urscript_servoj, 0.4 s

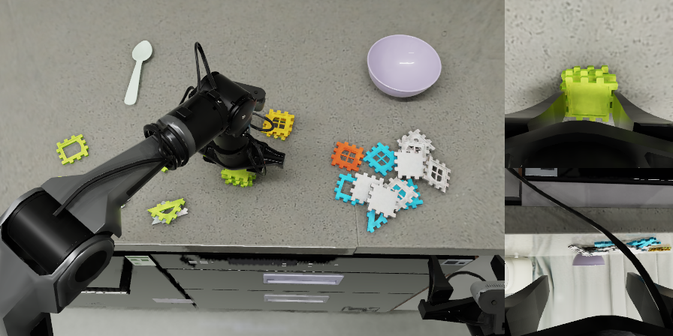R joints 1 -1 1 1 27 0, 169 -296 66, 92 10 -38, -9 100 3, 85. L joints -38 118 -96 3 68 -24, 352 47 32, 13 -8 -99, 25 97 -5, 47. Camera 4 -5 715, 45 4 -89, 2 -100 -3
servoj([0.0132, -0.0099, 0.0251, 0.0246, 0.4683, -0.0079]) # right
rq_move(0) # right
servoj([-0.6554, 2.0624, -1.6769, 0.0508, 1.1808, -0.4211]) # left
rq_move(115) # left

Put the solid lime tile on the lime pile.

servoj([-0.6569, 2.0639, -1.6755, 0.0486, 1.1786, -0.4229]) # left
rq_move(55) # left
